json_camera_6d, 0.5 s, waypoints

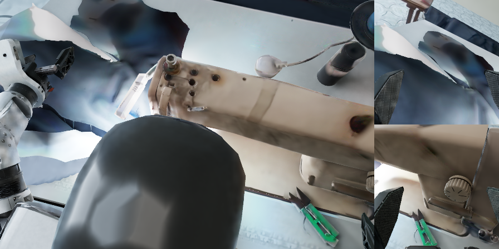R 286 128 563, -13 -77 62, 99 -10 9, 82. L -250 -130 748, 19 -71 68, 93 -11 -36, 82. Camera 763, 0 -38 -92
{"right": {"position": [0.286, 0.128, 0.563], "rotation": [0.009, -0.628, -0.778, 0.991, -0.097, 0.089], "gripper": 0.082}, "left": {"position": [-0.250, -0.130, 0.748], "rotation": [-0.327, -0.701, -0.634, 0.926, -0.105, -0.362], "gripper": 0.082}}

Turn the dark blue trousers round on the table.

{"right": {"position": [0.286, 0.128, 0.563], "rotation": [0.009, -0.628, -0.779, 0.991, -0.097, 0.089], "gripper": 0.082}, "left": {"position": [-0.229, -0.136, 0.791], "rotation": [-0.284, -0.822, -0.493, 0.959, -0.231, -0.167], "gripper": 0.082}}
